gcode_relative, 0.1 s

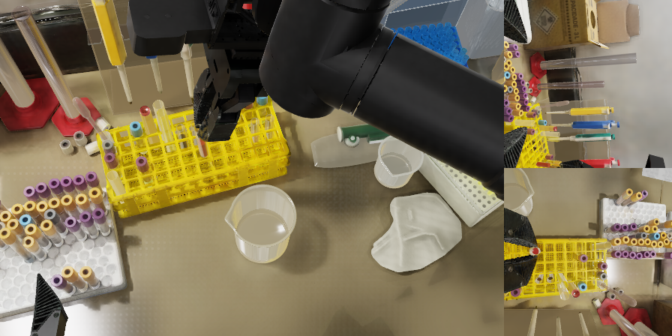R 537 3 160, -3 34 -94, 100 9 1, 11. L 385 234 219, 97 -12 -23, -14 -99 -4, 95. Camera 165 6 833, 41 -7 -91, -16 -99 0

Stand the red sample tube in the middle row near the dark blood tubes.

T1 G91 G1 X10.3 Y-4.1 Z0.9 A0.0 B0.0 C0.0 S4.8
